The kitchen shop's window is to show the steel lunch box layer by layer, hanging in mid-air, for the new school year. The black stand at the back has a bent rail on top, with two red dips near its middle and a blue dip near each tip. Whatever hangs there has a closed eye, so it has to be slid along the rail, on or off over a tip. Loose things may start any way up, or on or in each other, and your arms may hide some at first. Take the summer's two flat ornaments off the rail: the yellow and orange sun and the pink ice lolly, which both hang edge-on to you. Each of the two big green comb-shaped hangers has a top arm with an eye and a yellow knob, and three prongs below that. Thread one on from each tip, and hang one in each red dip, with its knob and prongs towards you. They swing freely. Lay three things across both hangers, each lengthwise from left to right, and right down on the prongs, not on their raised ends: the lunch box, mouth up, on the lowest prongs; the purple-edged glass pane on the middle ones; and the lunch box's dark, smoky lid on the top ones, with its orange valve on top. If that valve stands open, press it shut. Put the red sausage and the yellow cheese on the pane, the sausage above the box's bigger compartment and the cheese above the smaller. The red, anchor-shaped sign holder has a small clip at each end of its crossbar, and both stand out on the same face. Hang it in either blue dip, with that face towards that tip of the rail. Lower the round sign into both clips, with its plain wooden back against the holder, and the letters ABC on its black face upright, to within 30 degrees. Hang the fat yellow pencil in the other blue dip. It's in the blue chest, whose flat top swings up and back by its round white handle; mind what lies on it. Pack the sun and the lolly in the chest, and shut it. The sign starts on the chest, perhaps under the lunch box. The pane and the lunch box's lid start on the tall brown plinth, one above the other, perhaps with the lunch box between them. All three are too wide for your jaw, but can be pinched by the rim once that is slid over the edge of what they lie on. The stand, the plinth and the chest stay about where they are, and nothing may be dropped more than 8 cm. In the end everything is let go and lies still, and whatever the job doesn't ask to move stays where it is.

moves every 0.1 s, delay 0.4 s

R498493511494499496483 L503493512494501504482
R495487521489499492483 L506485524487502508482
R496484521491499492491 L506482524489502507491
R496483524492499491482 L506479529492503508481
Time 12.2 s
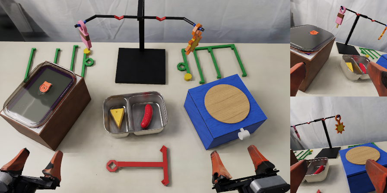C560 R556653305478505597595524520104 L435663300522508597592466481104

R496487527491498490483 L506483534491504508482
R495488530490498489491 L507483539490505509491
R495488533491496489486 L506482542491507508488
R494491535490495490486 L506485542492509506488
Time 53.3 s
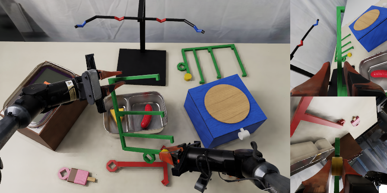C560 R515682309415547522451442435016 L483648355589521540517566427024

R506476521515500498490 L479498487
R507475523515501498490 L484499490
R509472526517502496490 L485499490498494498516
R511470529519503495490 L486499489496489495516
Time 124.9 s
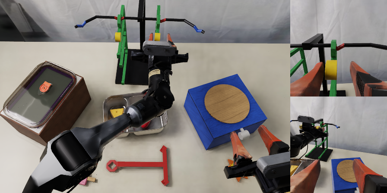C560 R557630308483516597598498518059 L512644386505493600600499495044

hold
hold
hold
hold
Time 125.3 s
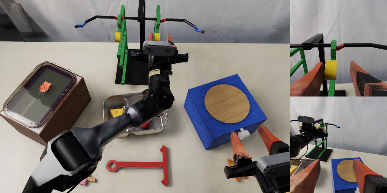C560 R557630308483516597598498518059 L512644386505493600600499495044

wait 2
L496496499500499499490
L491492499501499499490
L490492498501499499490
L490490497501500499494
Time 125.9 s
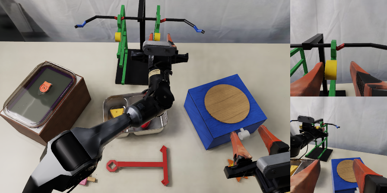C560 R557630308483516597598498518059 L512644386505493600600499495044

L494492498501500499473
L498496500500500499476
L500498501500500499489
L500498501500500500491
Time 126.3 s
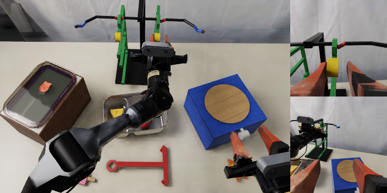C560 R557630308483516597598498518059 L511645385505494600600500494032

L500498501500500500491
L500498501500499500491
L500498501
L500498501
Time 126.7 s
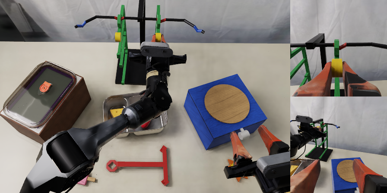C560 R557630308483516597598498518059 L511644385506493600600499494016

L499498500
hold
hold
L501498499
L503497499
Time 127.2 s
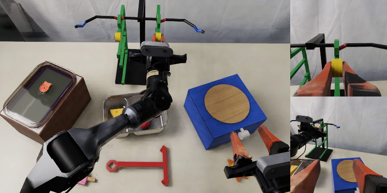C560 R557630308483516597598498518059 L511644385505493600600499495016

L503498499
L503500499
L504502498
L504502497
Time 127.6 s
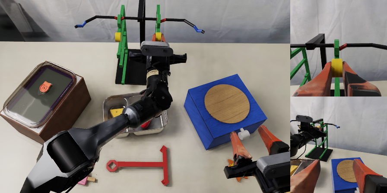C560 R557630308483516597598498518059 L511644385505494600600499495016

L502501498
hold
L499498499
L499498499
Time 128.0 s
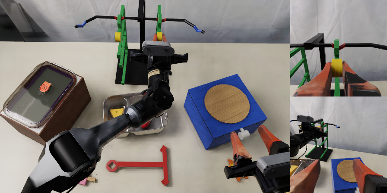C560 R557630308483516597598498518059 L512644385505494600600499495016

L499498499
L499498499
L499498499501500499529
L499498499500500499529
L500499499500501500520
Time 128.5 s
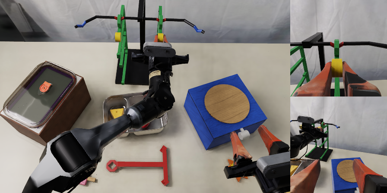C560 R557630308483516597598498518059 L512645385505494600600499495016

hold
hold
hold
hold
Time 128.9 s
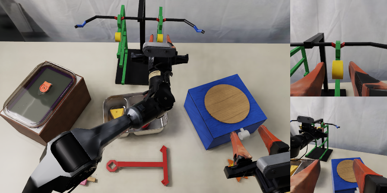C560 R557630308483516597598498518059 L512645385504493600600499496042

hold
hold
hold
hold
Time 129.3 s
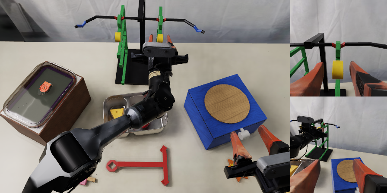C560 R557630308483516597598498518059 L512644385504493600600499496043

hold
hold
R492505509496498505486 L499498490
R485510517493496510486 L498496479501500499500
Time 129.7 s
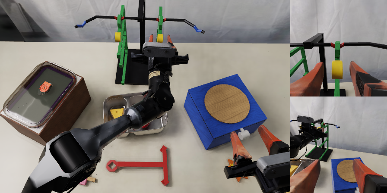C560 R557630308483516597598498518059 L512644384505493600600499495043

R477512521491495515487 L495497469500500499500
R473512522491494517494 L491497463500501499500
R473512518491494516500 L477500474497503501481
R474512515492495514500 L465503486494505501481
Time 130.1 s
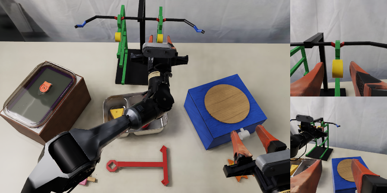C560 R557631309482519597598500519050 L512644383506494600600500494043

R476511512493496513500 L458504496491507502489
R483508508495497509500 L469504502493505501500
R483508507495497508500 L470506501493505501483
R480510508495496507500 L467509499492505501484
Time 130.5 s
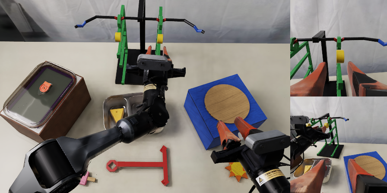C560 R548635316472526593595518524041 L508644372510497599600500490031

R475511509494496509500 L461513497489507501493
R482507506496497507500 L470508500492504501500
R480507505496497508500 L470509500492504500491
R477508506495497508500 L466510500491504501491
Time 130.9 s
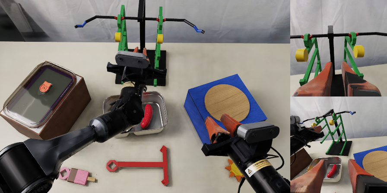C560 R542637319465529589592531526041 L496645371516506599599500484012

R472510507494496509500 L461514498489505501500
R480506505496497507500 L470510500492503500500
R478504504497497507500 L470509500491503500500
R473505505496496508500 L466509500490503500500
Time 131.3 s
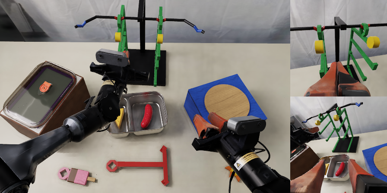C560 R535640321459531586588540527041 L485647370522516596598498478000

R467506506495496510500 L459510499488503500500
R476503504496497508500 L469507500492501500500
R476502504496498509500 L469507499492501500500
R471504504495497510500 L466507499490501499500
